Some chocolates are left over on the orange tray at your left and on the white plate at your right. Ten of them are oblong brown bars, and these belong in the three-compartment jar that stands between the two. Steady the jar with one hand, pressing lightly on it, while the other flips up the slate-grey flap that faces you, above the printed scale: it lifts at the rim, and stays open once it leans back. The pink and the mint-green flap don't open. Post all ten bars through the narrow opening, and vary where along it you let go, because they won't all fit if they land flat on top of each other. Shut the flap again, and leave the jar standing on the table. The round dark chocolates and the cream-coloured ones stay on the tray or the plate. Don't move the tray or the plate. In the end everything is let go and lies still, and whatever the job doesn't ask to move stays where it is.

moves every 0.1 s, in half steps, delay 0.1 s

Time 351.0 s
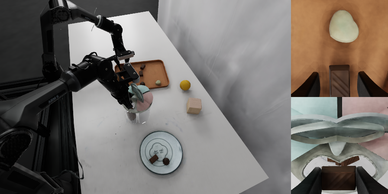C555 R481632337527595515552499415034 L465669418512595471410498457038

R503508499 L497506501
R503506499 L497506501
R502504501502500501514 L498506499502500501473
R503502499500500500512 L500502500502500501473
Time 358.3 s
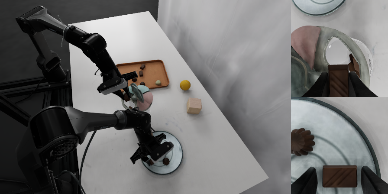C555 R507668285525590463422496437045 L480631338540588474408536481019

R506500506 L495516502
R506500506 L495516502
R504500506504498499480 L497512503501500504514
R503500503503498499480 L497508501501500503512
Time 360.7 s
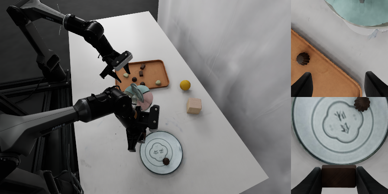C555 R496640301531595493494495400034 L474636371540591489436518425052

R463446551503448497490 L531532570490456503500
R464446553501448496490 L533532571490456503500
R465448558502448494490 L533530571490456503500
R466452560502448494490 L534530571491456501500
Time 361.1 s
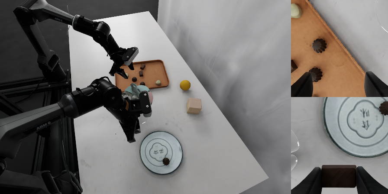C555 R491634308532595502522495403034 L479642382539592494456513411052

R469456565503448492490 L537526570490456499500
R470460568501448492490 L539524571491456497500
R475468572501450490490 L539524571491458495500
R479472571502452488490 L538524568493460495500
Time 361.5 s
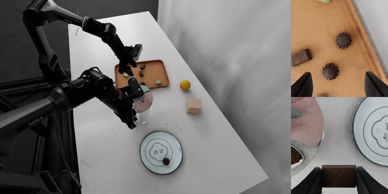C555 R486629319533594512552493415034 L484649394539592499482506402052

R485480554503466491490 L530514548495470496500
R491486550503470491490 L527512543498474495500
R495490545505474493490 L525510538498478495500
R497490545505476493490 L525510538498478495500
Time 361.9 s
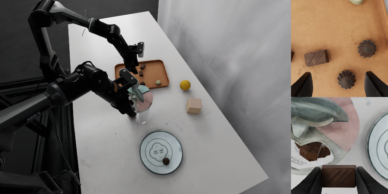C555 R483627326534592518566490426034 L487653401539592502498503400052

R498490544505478493490 L522508535498480495500
R498490537504482495490 L519506530499484496500
R498492531504486495490 L517506525499486496500
R498492529504490495490 L514506520499488496500
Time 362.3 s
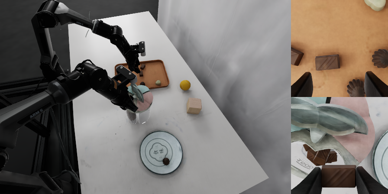C555 R483628330534592522573489432034 L489656405539592504507501400052

R499492527504490495490 L514504520499490496500
R500492525503490497490 L512504519499490496500
R500490525504490495490 L512506519501490498500
R499490521503492497490 L510502514501492498500
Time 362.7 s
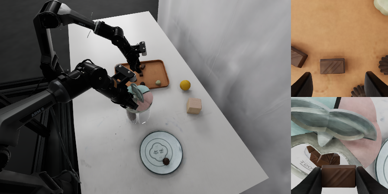C555 R483628331534591523575488435034 L490658406540592505513500401052

R500490519505496498490 L509498512
R500490517 L509492510
R499490516 L509492510
R499490515 L507492509
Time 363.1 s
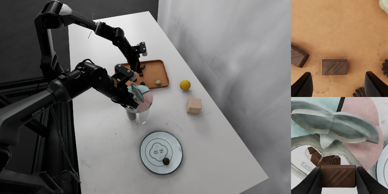C555 R483628332534591524576488436034 L490658407539592506515500401052

R499490515 L507492509
R500490513 L506492506
R499494508 L505494504
R499498504
hold
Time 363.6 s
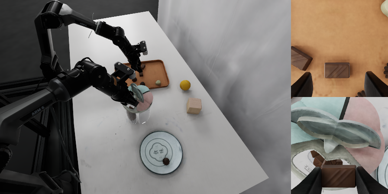C555 R483627334535590526577489437034 L491658408540591507515501401052

hold
hold
R500506500 L504512501
R500510500500498500490 L508522501
R498522499 L511548504500502500500
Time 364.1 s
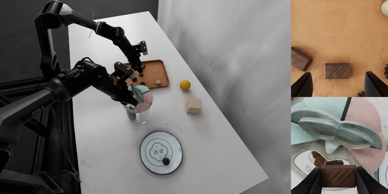C555 R483627334535590526577489437034 L492659408541591507515501401052

R497532497497496501490 L511566504
R496536494 L506564502
R496532494 L498556499
R498520495 L492534497
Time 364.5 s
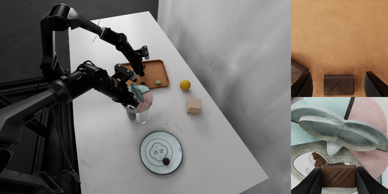C555 R483630335535590527577489438034 L494667409542591507515501401052

R498514495 L492518497
R498510493 L492510497
R496510492 L491508497
R496510492 L491508497
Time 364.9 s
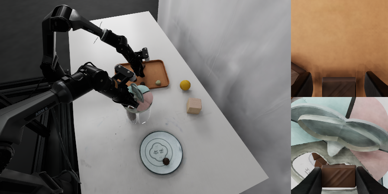C555 R483631335535590527577489438034 L494669409542591507515501401052

R496510492 L491508497
R498508495498500499514 L492508497499502502473
R499504497500500500512 L495504496499502502473
R501500498500500500508 L499502497500500500485
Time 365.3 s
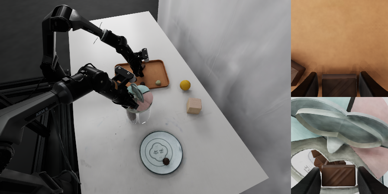C555 R482632334534590526578489438045 L493670409541591507514501401034

L499500497500500500492
L499500497498500499492
L499500497500500500492
R501492498 L499484497
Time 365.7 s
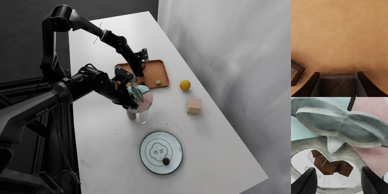C555 R482632334534590526578489438045 L493670409541591506514501401034

R501488498 L496468494
R503480492 L489444483
R506472489503500499500 L486420474498498499490
R506468487 L488420468
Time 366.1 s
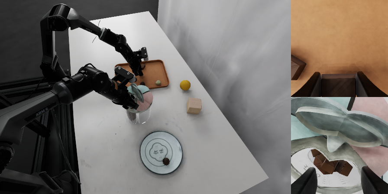C555 R483631333534590526578488439045 L491665407540591506515500401034

R510468482507498498460 L483422458499498497490
R512468477509496499460 L479426450499498497490
R514470471511494500468 L474426442498498499490
R509482480508496501488 L480448459
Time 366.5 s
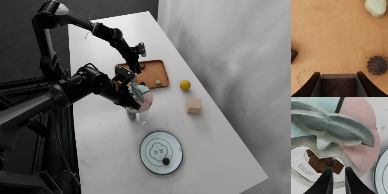C555 R485627330534589530579490440000 L489654399542591505516498401034

R512486479509494499500 L477454458500498500490
R517488474511494498500 L473450450498496499490
R522486467514492496500 L469440438
R516488478511494498500 L475456457
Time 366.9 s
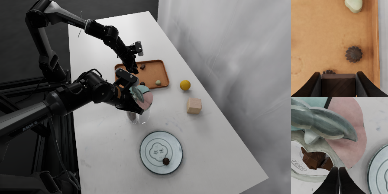C555 R487626326533588534581492442000 L486648392542591504517497402034

R515488480512494496500 L473458457
R519490477512494496500 L470454452500498500490
R523490470514494496500 L464444439499496497490
R518490479510494497500 L475454455
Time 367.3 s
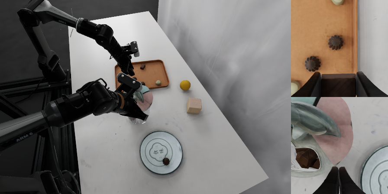C555 R491625321533585541583495444000 L480641382541591504518496402034

R518490479512494496500 L477454456
R521490478512494496500 L475452449501496498490
R527492471515494495500 L471442437499496497490
R519492481510494495500 L480450455
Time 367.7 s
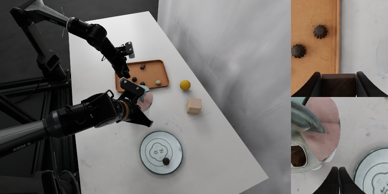C555 R494624317532582547585497447000 L476636373541591503519495402034

R519492481512494496500 L482452454
R522492478512494496500 L483452445499496497490
R529492472514494496500 L479448431
R519496481510494497500 L485458452
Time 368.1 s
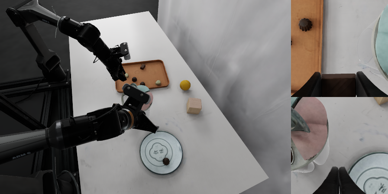C555 R498623313534578553586497449000 L473630364542591502520493402034

R517502483511494500500 L494468449501496498490
R517506481510492501500 L502474439501496498490
R523508476512492502500 L505474425499494497490
R513506486509492503500 L501482448
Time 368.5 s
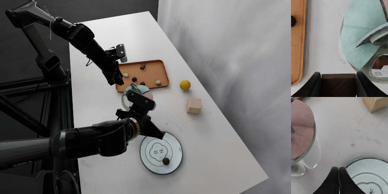C555 R503622309535574558587497451000 L473626353543590501521491403034

R512504489509494503500 L509492456
R514502490510494501500 L516498461
R517500489510494501500 L521502459
R514500490508494501500 L518500462503498499490
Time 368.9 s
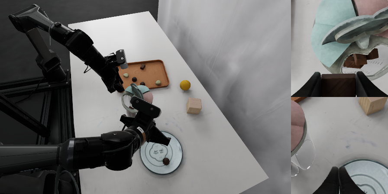C555 R506623306534571561588498453000 L475626345543590501523491403034

R510498495508494501500 L514498473
R510494497506494500500 L513496481
R511492500508494501500 L511498487501496498490
R511492498508496501500 L512498489
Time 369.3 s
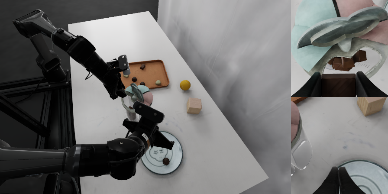C555 R508624304533570564589499455000 L477627340543590501523490403034

R511492500508496501500 L512498489
R509494499506496500500 L513498488
R509494499506496500500 L511498487
R508494501506496500500 L508498490
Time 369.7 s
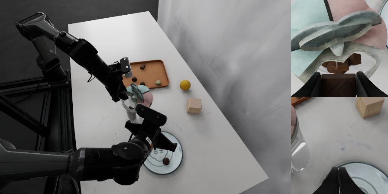C555 R509624303533568565589499455000 L479628338543590501524489403034

R506492502506496500500 L503496497
R503492503 L502492501
R501492504 L501492503
R499492504 L501492503
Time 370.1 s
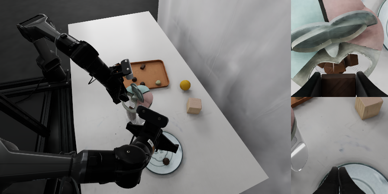C555 R510624303533567566590499456000 L479629337543590501524490403034

R498494506 L501492503
R498494506 L501494503
R501494504 L501496503
R501496503
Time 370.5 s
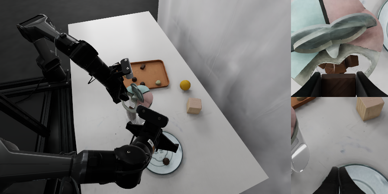C555 R510623303532566567590500457000 L479628338544590502524491403034

hold
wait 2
L504512501
L507522505
L507532505
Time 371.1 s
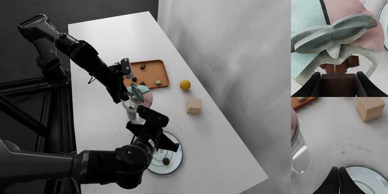C555 R510623304532566568590501457000 L479628338543590502524491403034

L509540505
L508530503
L506518502
L506508502
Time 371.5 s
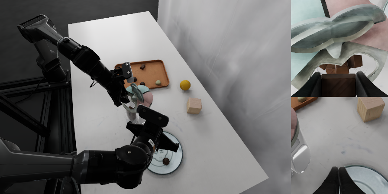C555 R510623304532566568590501457000 L479633338543590503524491403034

L506504502
L506504502499498497514
L505504504499498497512
L503504503498498499508
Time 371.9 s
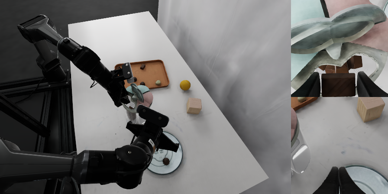C555 R510623304532566568590501457000 L480633338544590503524491403045

hold
hold
hold
L495482509
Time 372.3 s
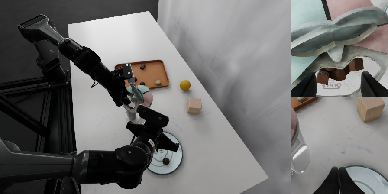C555 R510623304532566568590501457000 L480634338544590503525491404045

L492466516
L483458543497492503500
L473454565495484507500
L470460574495480509500
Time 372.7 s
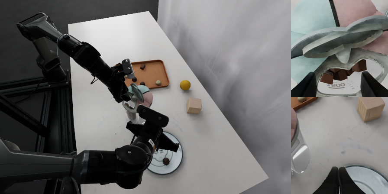C555 R510623304532566568590501457000 L479629343544590503528489405045

L469476582494478511494
L468490584494478511494
L470496587494478511500
L478502588492476510500
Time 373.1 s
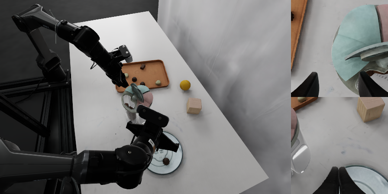C555 R510623304532566568590501457000 L476626357539592506541488409040

L487506586492476510500
L492510584493478508500
L500516580493478508500
L509518577494480506500
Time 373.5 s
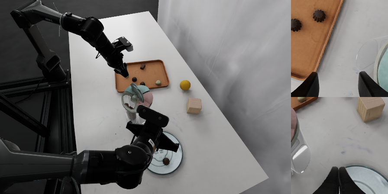C555 R510623304532566568590501457000 L475629373533594508554488417040

L516520575494480506500
L523526574494480506500
L526536571495478509500
L531538568495478507500
